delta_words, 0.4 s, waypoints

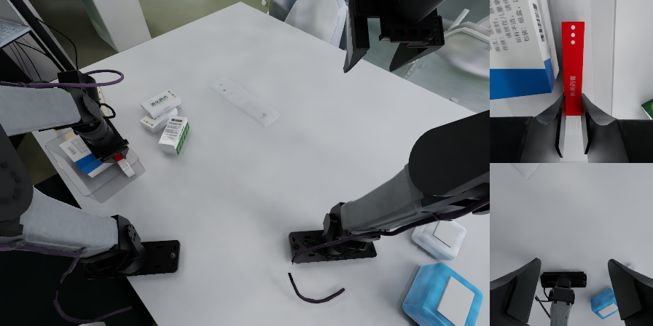R 246 234 372, -2 89 46, 100 0 5, 87. L -346 510 330, -29 91 31, 75 2 66, 17. Camera 552, 2 85 53, 100 -3 0

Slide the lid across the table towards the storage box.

R right 0 L right 1 up 25 near 2 tipaway 0 open 13
